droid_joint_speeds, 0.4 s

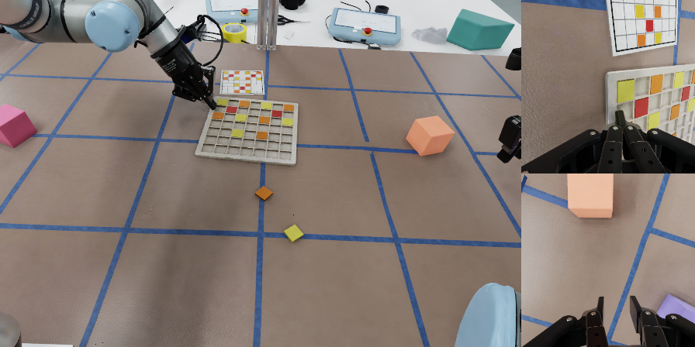R joints 61 -88 125 -127 -89 -47, 441 -459 107, 0 0 -100, 32 -95 0, 33. L joints -87 -130 -89 -54 58 8, 670 129 20, -4 -54 -84, -7 -83 55, 0. Camera 14 7 500, 67 -1 -75, 3 -100 3

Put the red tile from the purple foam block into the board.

[-0.42, 0.07, -0.08, 0.01, 0.00, -0.59, 0.63, 0.00, 0.00, 0.00, 0.00, 0.00, 0.00, 1.00]
